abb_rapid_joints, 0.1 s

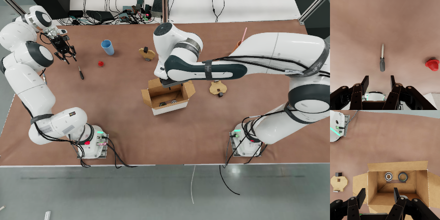R joints 35 7 29 -104 0 98 -127, 223 -43 300, -15 -18 -97, -23 96 -14, 65. L joints 27 54 -11 -63 4 76 -10, 543 715 96, -57 -29 -77, 46 -89 -1, 52. Camera -151 9 1051, 30 1 -95, -1 -100 -1
T_ROB_R: MoveAbsJ [35.3,7.3,29.4,-104.2,-0.4,98.0,-126.7], vmax, fine, tool0;
T_ROB_R: g_MoveTo 65.1;
T_ROB_L: MoveAbsJ [26.5,54.3,-10.8,-62.5,3.7,76.2,-10.2], vmax, fine, tool0;
T_ROB_L: g_MoveTo 52.4;

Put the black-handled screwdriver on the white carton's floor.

T_ROB_R: MoveAbsJ [34.9,6.9,29.5,-104.5,0.5,97.7,-127.6], vmax, fine, tool0;
T_ROB_R: g_MoveTo 65.0;
T_ROB_L: MoveAbsJ [26.3,54.0,-11.1,-64.4,4.1,77.9,-9.1], vmax, fine, tool0;
T_ROB_L: g_MoveTo 52.9;
